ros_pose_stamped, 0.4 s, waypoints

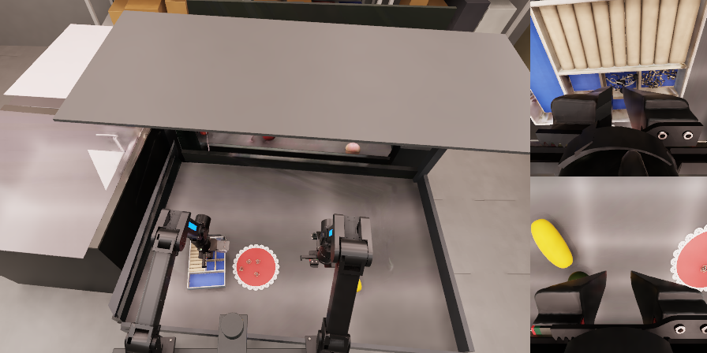R 298 -289 195, -2 0 -100, 1 100 0, 30. L 403 153 36, -1 -18 -98, 100 0 -1, 13. Camera -93 -47 1344, 57 -2 -82, -1 -100 2
right_pose: {position: {x: 0.2984, y: -0.2894, z: 0.1945}, orientation: {x: -0.006, y: -1.000, z: 0.000, w: 0.011}}
right_gripper: {position: 0.0295}
left_pose: {position: {x: 0.4030, y: 0.1533, z: 0.0356}, orientation: {x: 0.706, y: 0.703, z: -0.065, w: 0.061}}
left_gripper: {position: 0.0126}

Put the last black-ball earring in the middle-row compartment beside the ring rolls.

right_pose: {position: {x: 0.2983, y: -0.2893, z: 0.1944}, orientation: {x: -0.006, y: -1.000, z: 0.000, w: 0.011}}
right_gripper: {position: 0.0305}
left_pose: {position: {x: 0.4033, y: 0.1533, z: 0.0382}, orientation: {x: 0.706, y: 0.703, z: -0.064, w: 0.060}}
left_gripper: {position: 0.0276}
